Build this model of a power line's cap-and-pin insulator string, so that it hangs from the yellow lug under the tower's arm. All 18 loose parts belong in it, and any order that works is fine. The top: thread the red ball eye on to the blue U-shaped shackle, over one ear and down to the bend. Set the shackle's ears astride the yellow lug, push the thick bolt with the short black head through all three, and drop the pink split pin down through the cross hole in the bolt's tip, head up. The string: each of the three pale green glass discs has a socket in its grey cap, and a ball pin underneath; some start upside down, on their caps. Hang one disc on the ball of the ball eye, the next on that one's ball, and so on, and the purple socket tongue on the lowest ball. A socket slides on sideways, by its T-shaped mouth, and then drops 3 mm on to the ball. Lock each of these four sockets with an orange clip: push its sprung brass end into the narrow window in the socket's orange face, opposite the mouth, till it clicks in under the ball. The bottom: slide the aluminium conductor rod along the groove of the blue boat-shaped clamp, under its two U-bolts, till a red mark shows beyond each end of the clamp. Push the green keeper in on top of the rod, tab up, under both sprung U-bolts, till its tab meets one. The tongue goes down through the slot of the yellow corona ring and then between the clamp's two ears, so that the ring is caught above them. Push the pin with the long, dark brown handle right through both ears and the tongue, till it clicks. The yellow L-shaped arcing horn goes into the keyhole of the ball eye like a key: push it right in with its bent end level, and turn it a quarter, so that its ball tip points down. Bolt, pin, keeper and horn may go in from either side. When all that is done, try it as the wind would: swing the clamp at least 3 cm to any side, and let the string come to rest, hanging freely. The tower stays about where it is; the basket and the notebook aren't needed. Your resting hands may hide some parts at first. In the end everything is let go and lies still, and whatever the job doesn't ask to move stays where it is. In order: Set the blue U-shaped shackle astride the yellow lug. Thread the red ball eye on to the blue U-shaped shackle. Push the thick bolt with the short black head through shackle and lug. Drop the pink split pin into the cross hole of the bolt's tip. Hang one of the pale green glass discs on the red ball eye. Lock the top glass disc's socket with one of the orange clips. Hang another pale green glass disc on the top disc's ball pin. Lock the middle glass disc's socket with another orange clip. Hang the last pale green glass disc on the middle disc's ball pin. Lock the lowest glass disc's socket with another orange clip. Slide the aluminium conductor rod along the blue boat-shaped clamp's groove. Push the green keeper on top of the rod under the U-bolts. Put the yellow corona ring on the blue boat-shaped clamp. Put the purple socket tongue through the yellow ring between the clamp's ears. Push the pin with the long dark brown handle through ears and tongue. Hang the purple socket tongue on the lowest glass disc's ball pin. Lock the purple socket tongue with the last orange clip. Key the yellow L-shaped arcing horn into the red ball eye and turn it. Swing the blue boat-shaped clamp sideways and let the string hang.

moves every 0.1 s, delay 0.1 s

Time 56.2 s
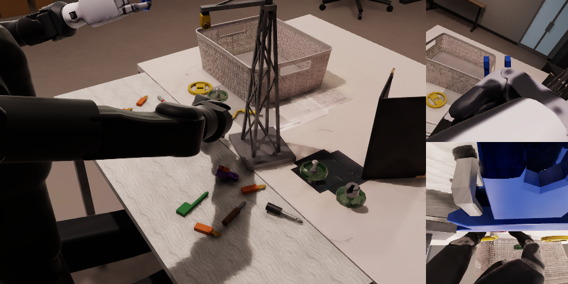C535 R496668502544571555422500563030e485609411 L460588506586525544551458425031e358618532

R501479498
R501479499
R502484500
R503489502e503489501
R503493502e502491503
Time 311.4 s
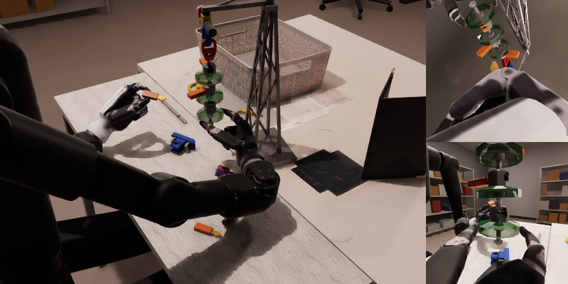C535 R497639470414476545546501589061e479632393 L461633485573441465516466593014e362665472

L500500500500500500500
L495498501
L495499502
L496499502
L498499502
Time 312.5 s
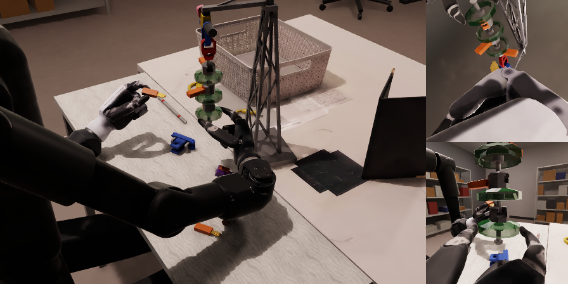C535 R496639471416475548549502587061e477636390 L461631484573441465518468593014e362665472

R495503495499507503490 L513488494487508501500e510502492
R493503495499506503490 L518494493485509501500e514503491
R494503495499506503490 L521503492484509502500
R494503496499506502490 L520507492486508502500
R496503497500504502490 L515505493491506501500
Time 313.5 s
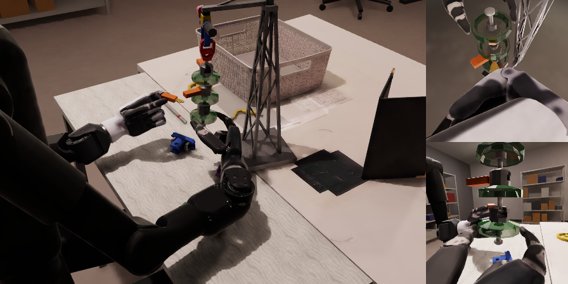C535 R493639468425472559560507580061e468646380 L473633480570433474539504592014e369666468

L508501495
L508500496
L509500495
L509499494
L507500495
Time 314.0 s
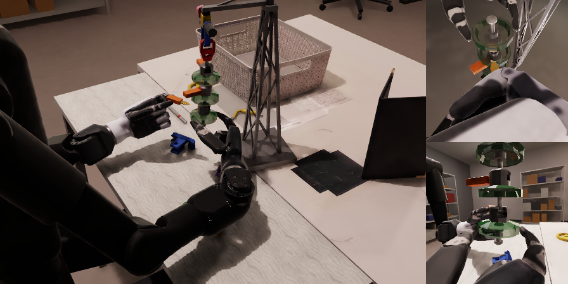C535 R493639469425472559560507579061e468646380 L476633479569433474540505591014e372666468

L504499497
L502499498
L502499498
L502499499
L502499498
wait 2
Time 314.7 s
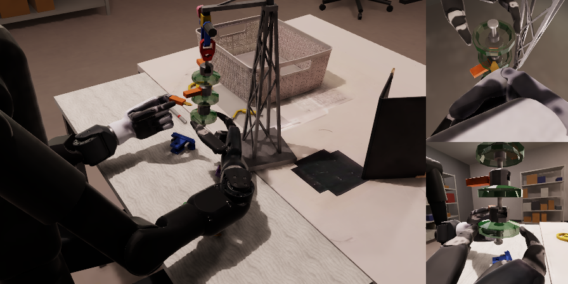C535 R493639469425472560560507579061e468646380 L477633478569433473541506591014e373666467

hold
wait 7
L501501499499497500500
L502502498497496501500
L504503496496496501500
L504502496496496501500
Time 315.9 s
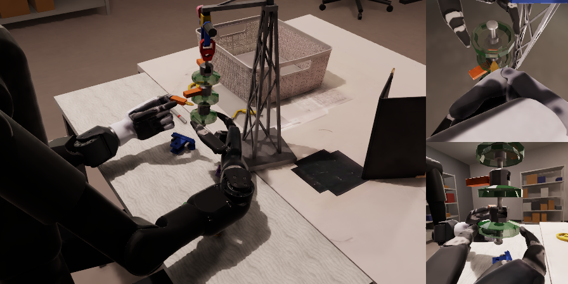C535 R493639469425472560560507579061e468646380 L478633477571433478537508593014e375667464

L504502496497496501500
L504502496497497501500
L504502497
L505501497
L505501498
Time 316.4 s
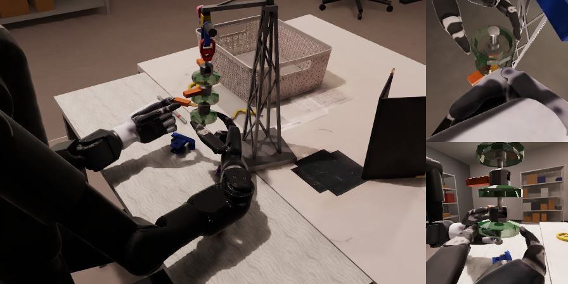C535 R493639469425472560560507579061e468646380 L480633475572433483533512594014e378667459

L505501498
L505500498
L505500498
L503500499
hold
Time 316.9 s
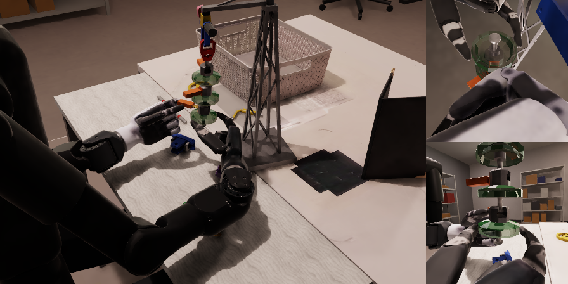C535 R494639469425472560560507579061e468646380 L482634474572433483533512594014e380667458

hold
hold
R499499501 L503501499
R498499501 L506501498
R496499501500498500490 L507501496
R493499502 L507501494
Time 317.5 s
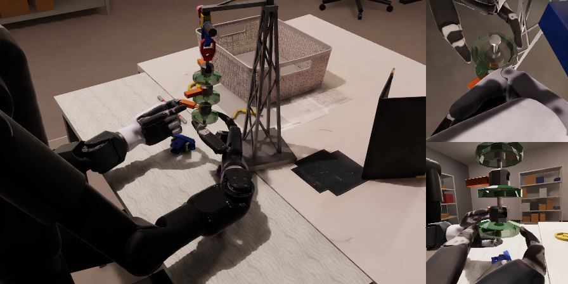C535 R494639468426471560561507579061e468646380 L484634474573433483532512594014e381666458

R491499503501497499490 L507502493505502499500
R488498504501496499490 L508502493511503497500
R489498503501496499490 L507503493503503500500
R488498504501496499490 L507503493493503504500
R486498504501495499490 L506503492488503507500
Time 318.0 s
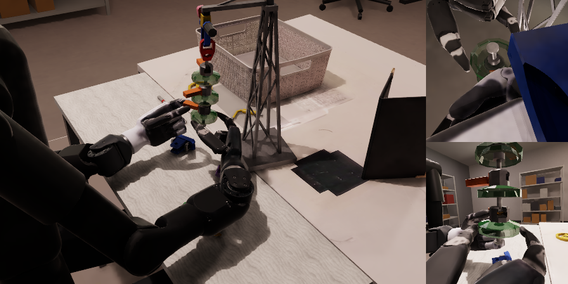C535 R494639469426471560561508579061e468646380 L485634473572433481532508594014e383666459

R483498504501494499490 L505503491486503507500
R482498505501494498490 L506503490494506504500
R481498505501493498490 L507504490501509500500
R480498506501493498490 L508504490505512498500
R478497506501493498490 L509504490507513498500e501499528
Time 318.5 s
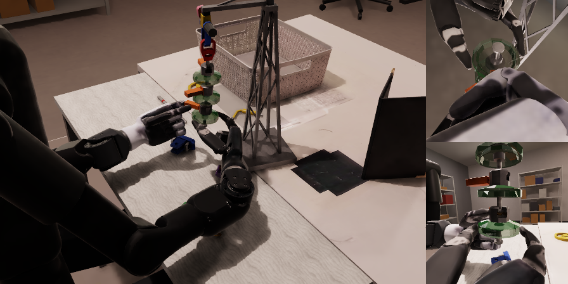C535 R494639469426471561562508578061e468646380 L486634474572433483537516591014e384666457

R478498506501493498490 L508504488506504500500e505499510
R478497505501492498490 L506504486504495502500
R478497505501492498490 L505505485500490503500
R478498505501492498490 L505505484499490503500
R478498505501492498490 L506504487499502502500
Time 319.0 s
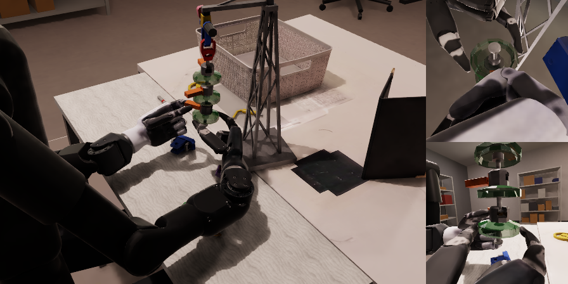C535 R495639469427471561562508578061e467646380 L486634473574434486527510596014e385666458

R478498505501492498490 L508504489498513501500
R478498505501492498490 L507503490501513501500
R478497505501492498490 L506503489502508502500
R478498505501492498490 L507503489501505502500
R478498505501492498490 L507503489500505502500
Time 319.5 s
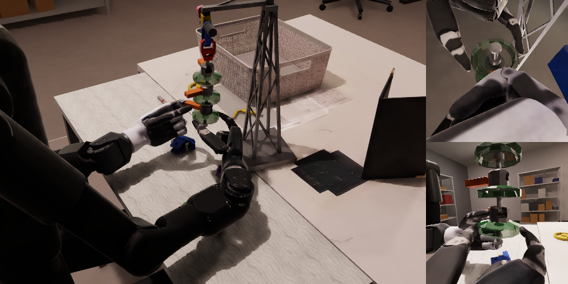C535 R495639469427471561562508578061e468646380 L486634473573433484532512594014e384666458

R478498505501492498490 L507504488500505502500
R478498505501492498490 L507504488501505502500
R478498505501492498490 L507503488501505501500
R478498505501492498490 L507503488501505501500
R482498504501494499490 L505503491500503501500
R486499503501495499490 L504502493
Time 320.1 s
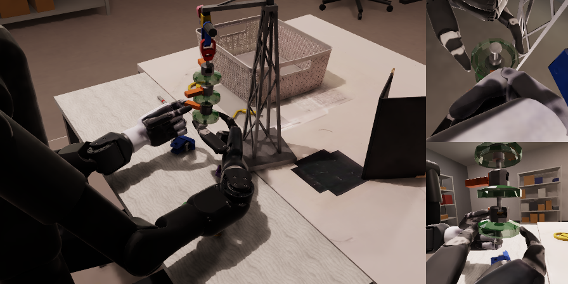C535 R495639469427471561562508578061e468646380 L486634473573433484532512594014e384666459

R488498503501496499490 L504502494500502501500
R491499502500496499490 L503502495
R493499502500497499490 L502501497500501501500
R495499501500498499490 L501501498500500501500
R498500501500499500490 L500501500
R497499501 L501501499
R497499501
R497499501500499499521 L501501499500500500521
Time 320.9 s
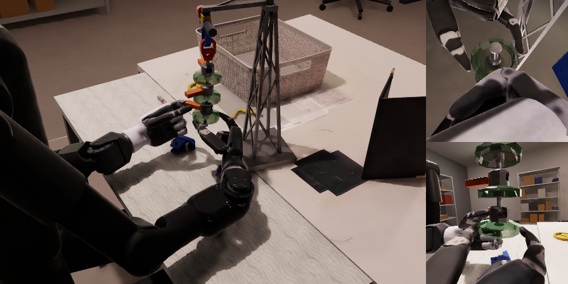C535 R495639469427471561562508578061e467646380 L486634473573433484532512594014e384666458

R497499501501499499521 L501501499500500500521
R497499501501499499511 L501501499500500500511
R498499501
hold
hold
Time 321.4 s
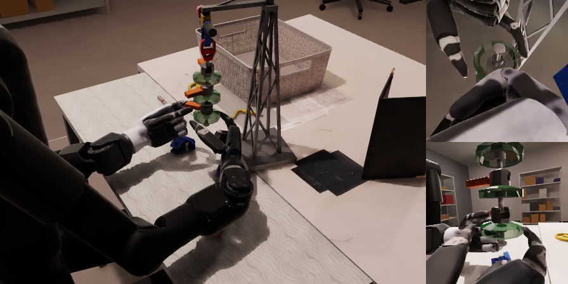C535 R494639469426471560561507579070e468646380 L487634473573434484532512594023e384666458

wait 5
R507502495 L491501506
R515504489 L482503511
R525504482500502500500 L478494515504501498514
R532502477500504499500 L478487517508503496514
R532490473502510497500 L483475516513506494509
R529478471504515495500 L487469513516507493500
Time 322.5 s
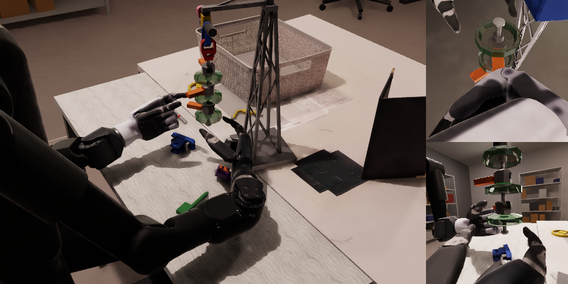C535 R501640463427471562563506578070e470645378 L480630476570432476536504593033e378666465

R522470466506517494500 L489466510518507492500
R516471462506517496500 L489465507518507492500
R508469460506516497500 L488468504519507493500
R501468460505514497500 L486468502519507493500
R494471464504511498500 L487473501517507495500e494489531
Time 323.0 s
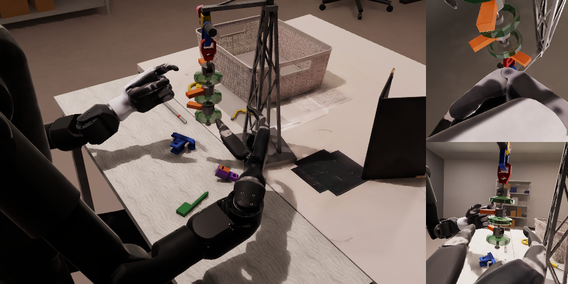C535 R510622446444469577582491556070e464649364 L474615478555437446548471583034e375662484

R491475469503509499500 L488477500516506496500e495489527
R490480475503507499500 L489482500513504496500
R487481477503506500500 L489483498514504496500
R484479477502506501500e488499470 L488482495515505497500
R486484481501504500500e494496469 L490485497512504497500
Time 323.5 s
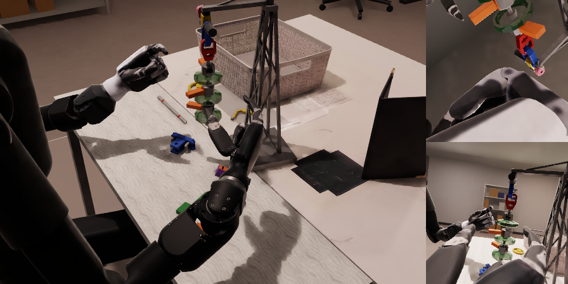C535 R504609434454463581589487544070e457652355 L469606476545449427553450568034e372657497

R493496489 L489486495514504497500
R500502495 L487486492518505498500
R502501498 L485487491520505498500
R502501499e506492486 L487489491521505497500
R502501499e508491484 L490495490521504498500
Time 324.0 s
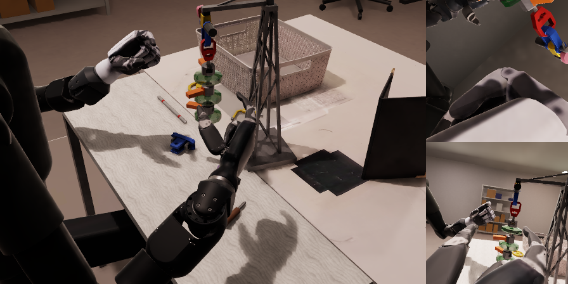C535 R502608432454464581589486544070e456651349 L463601472538468413556433549034e371650507

R502502498 L491499490521503499500
R502500498 L493504490520502499500e497485516
L496508491520502500500e498486514
Re506493489 L498512493520502500500
Re507492488 L499515494520501500500
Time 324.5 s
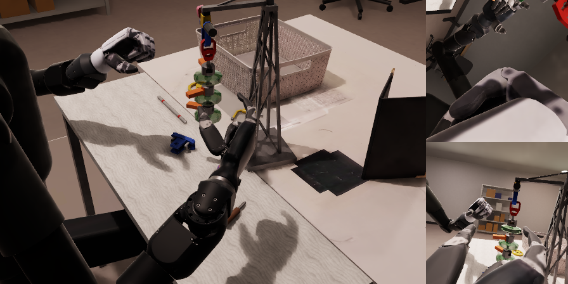C535 R502608432455464582589487543070e458649345 L460604467533503406556419517034e369642517

L499518496520501500500
L499521497520501501500
L499522499520501501500
L499522500520501500500
Re505494493 L498523503520501501500
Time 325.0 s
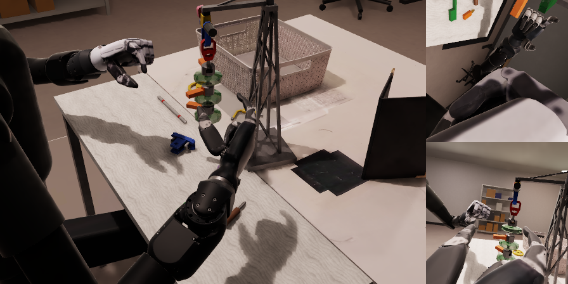C535 R502608431455465582589487543070e459647343 L460614465532535412556418487034e369636523

Re505494492 L497524505520502501500e498476517
L497525507520502501500e498474518
L496526509520502502500
L496526508520502502500
L496528508520502502500
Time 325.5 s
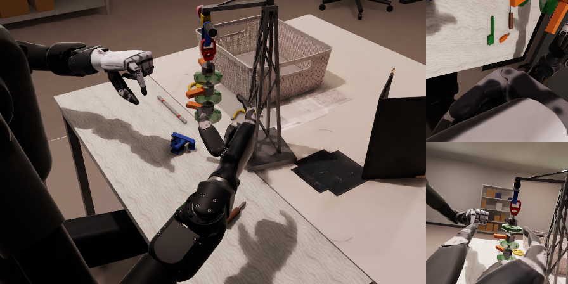C535 R502608431455465582589487544070e460646341 L458628467528564428557429458034e369627528

L496530505520502502500e503480511
L497531503519502503500e506479511
L499531501519501503500
Re503496496 L502530499520501502500
Re503496495 L503530496519501502500
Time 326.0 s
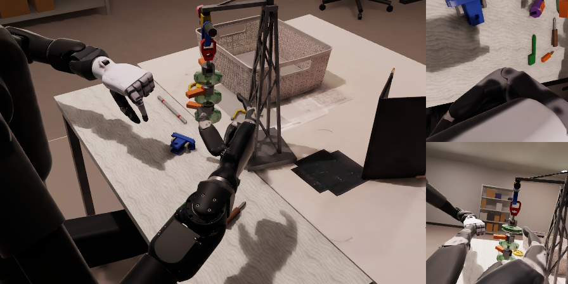C535 R502608431455464582589487543070e460646341 L457643470523585452558449437034e371622531

L505529494518501501500e520498500
L508526494518499500500e522500499
L510525495518498500500
L512519494517497499500
L513516495517496498500
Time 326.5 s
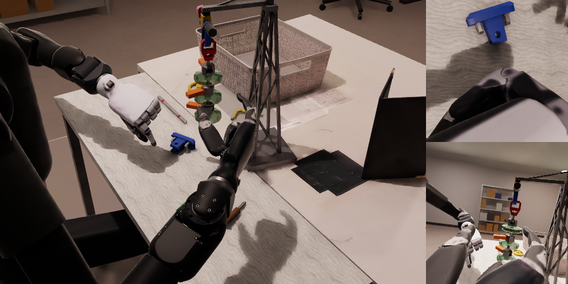C535 R502608431455465582589487544070e461645340 L461659470522597489562478425034e380624530

L514511497516495497500
L515508498515494496500
L515502500514492496500
L514499501513490495500
L512494501511490494500
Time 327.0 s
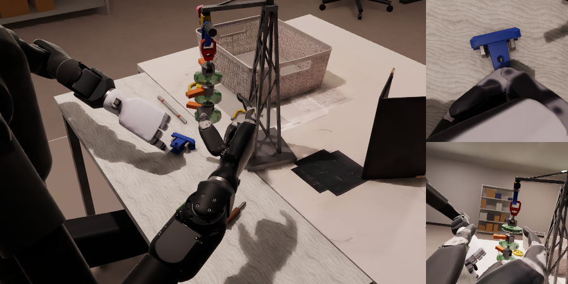C535 R502608431455465582589487543070e461645340 L468663474526595520571495430034e388630525

L508493500508490496500
L505494499505493497500
L504494498503495497500
L504495500503495497500
L504495500503495497500
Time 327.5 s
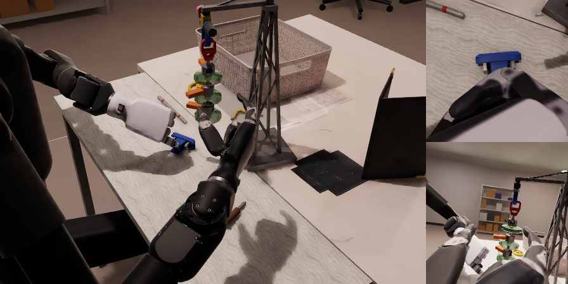C535 R502608431455465582589487543070e461645340 L472660477528588538581500441034e395634520

L503495500503496498500
L503495500503496498500
L503496500502496498500
L501498497
L500499497
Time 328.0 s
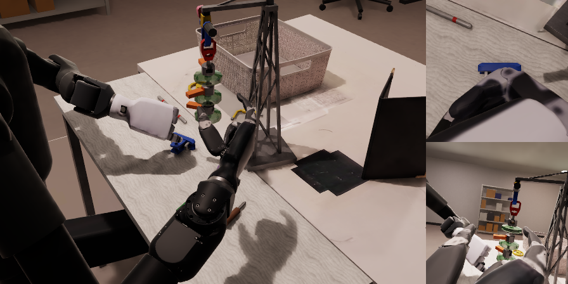C535 R502608431455465582589487543070e461645340 L474658478528585545585500447034e398636517

hold
hold
hold
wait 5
L500507501
L501513503
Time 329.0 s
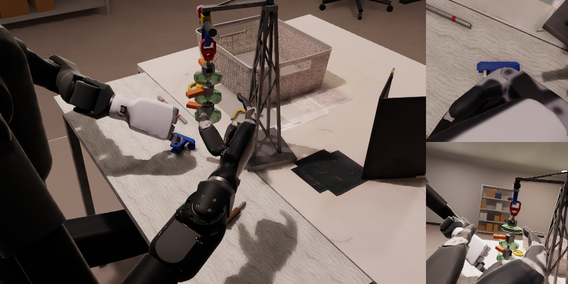C535 R502608431455465582589487543070e461645340 L474658477529585544585499447034e398637517

L501515503
L499512503
L499509503
L501508503
L501510504
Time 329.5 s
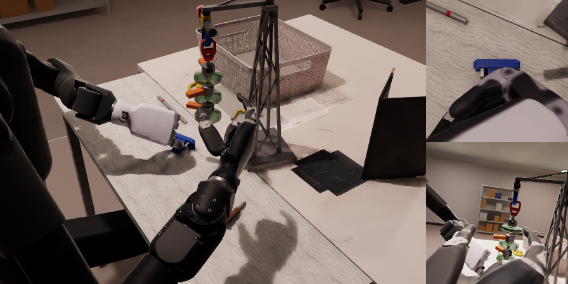C535 R502608431455465582589487543070e461645340 L474663477529585544584499446034e396638516

L500508503
L500508503
L500508503
L500506503
L499504502501500500472
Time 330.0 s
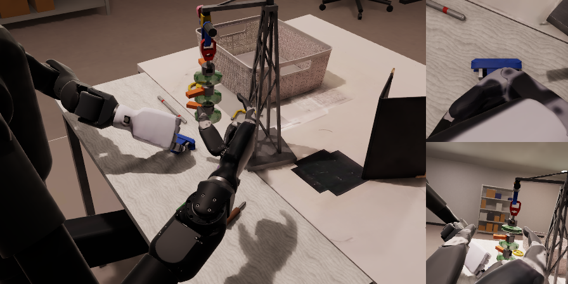C535 R502608431455465582589487543070e461645340 L475666478528585544585499447034e395639516

L500502501501501500472
L500502501500501500488
L500502502500500500494
L500501502500500500494
L499501501500500501494
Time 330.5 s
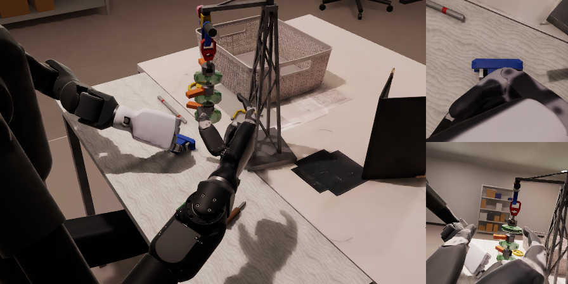C535 R502608431455465582589487543070e461645340 L475666478529585544584499446022e394639516

L500501502500500501504
Le498503498
Le498503498
hold
L499502499
hold
